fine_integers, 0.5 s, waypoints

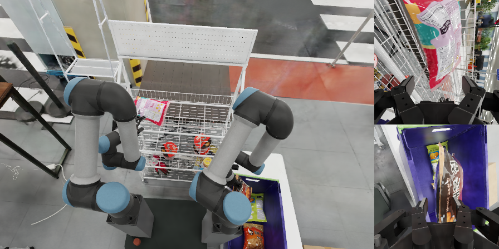R 212 -342 707, -13 -44 -89, -23 -86 46, 40. L 451 240 985, 78 -48 -40, 34 -21 91, 75. Camera -196 -40 1943, 57 2 -82, 8 -100 3
21203,-34206,70747,26416,-3519,-1051,3995,45115,23968,98534,17883,9986,6498,7475

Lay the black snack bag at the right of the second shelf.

22453,-19915,80152,24672,6836,3487,4006,45099,23974,98524,17884,9984,6496,7492
